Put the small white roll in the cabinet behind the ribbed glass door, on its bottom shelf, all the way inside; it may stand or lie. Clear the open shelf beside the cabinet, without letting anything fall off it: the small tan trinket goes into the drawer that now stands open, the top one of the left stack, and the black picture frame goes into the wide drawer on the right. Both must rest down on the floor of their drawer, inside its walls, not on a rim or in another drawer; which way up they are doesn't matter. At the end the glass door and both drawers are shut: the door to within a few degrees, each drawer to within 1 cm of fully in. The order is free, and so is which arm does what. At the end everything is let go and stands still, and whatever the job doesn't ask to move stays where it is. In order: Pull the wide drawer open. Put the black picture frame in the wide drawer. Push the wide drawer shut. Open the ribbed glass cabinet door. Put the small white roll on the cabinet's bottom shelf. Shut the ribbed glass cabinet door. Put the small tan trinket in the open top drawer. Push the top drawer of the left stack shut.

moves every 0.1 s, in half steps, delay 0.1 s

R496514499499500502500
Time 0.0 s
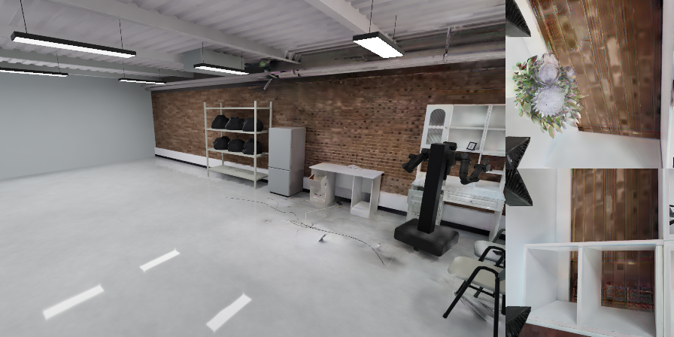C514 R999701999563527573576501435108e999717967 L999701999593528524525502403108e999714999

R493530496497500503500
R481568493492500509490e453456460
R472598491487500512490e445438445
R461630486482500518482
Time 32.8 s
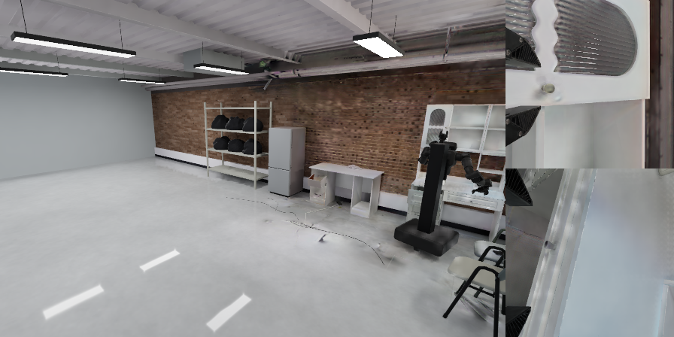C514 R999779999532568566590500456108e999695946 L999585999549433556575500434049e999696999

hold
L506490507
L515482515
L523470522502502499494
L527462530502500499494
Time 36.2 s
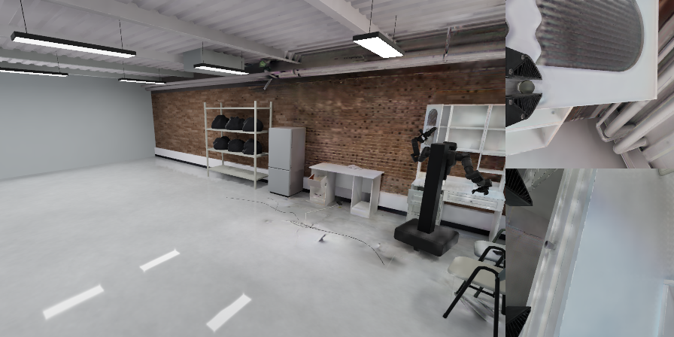C514 R999779999532568566590500456108e999695946 L999573999574432495494500400018e999688999

L407502525501540502490e416500520
L409502533500540500490e415500514
L411502538498540501490
L417502545498538501490
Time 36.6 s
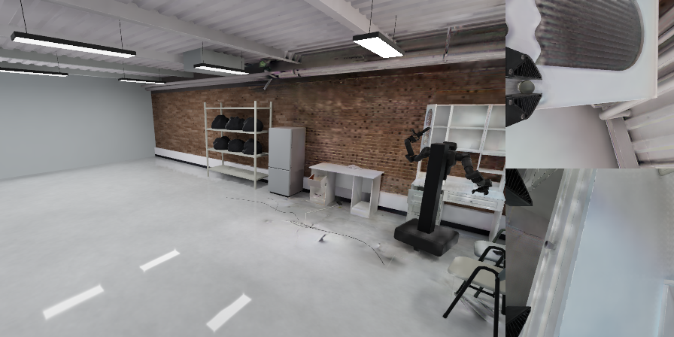C514 R999779999532568566590501456108e999695946 L999572999569433473464500407018e999686999

L422502548501536502490
L445502539501528502490e437484506
L465502529498518501490e439498499
L485504515499508502490
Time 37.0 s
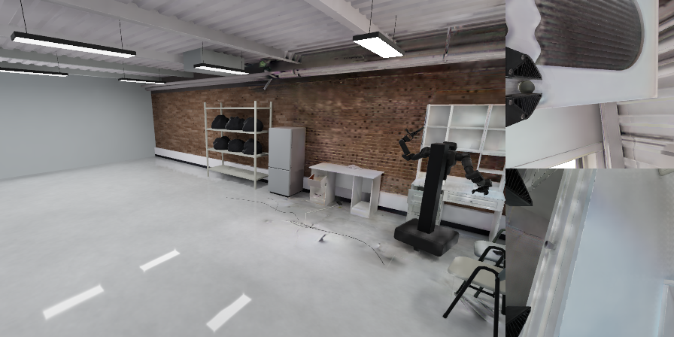C514 R999779999532568566590501456108e999695946 L999572999561433459445500417018e999682999

L495504506
hold
L502504501
L502504501
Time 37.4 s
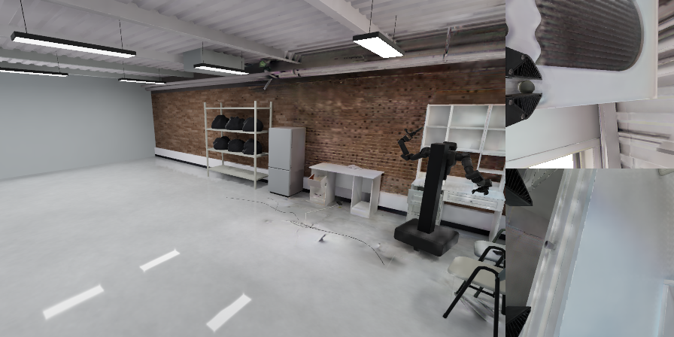C514 R999779999532568566590501456108e999695946 L999572999561433458444500417018e999682999

L504504499
L504504499
L504504499
L504502499501498502521
L504502499501498502521
L502502499500498500518
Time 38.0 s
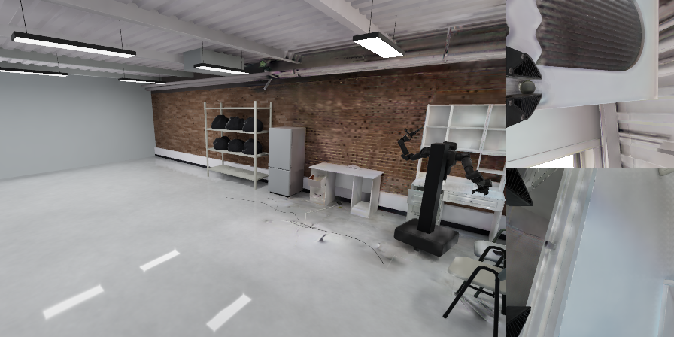C514 R999779999532568566590501456108e999695946 L999573999562433459444500417031e999682999

L500500500500500500508
hold
hold
hold
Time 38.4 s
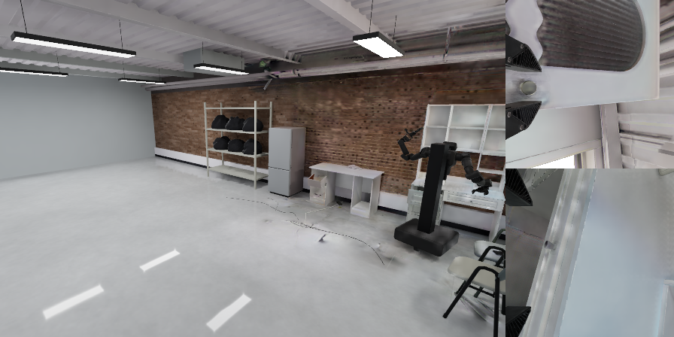C514 R999779999532568566590501456108e999695946 L999573999562433459445500417038e999683999

hold
L492510507
L481518514
L462544528
L450568535499496498500e469536480
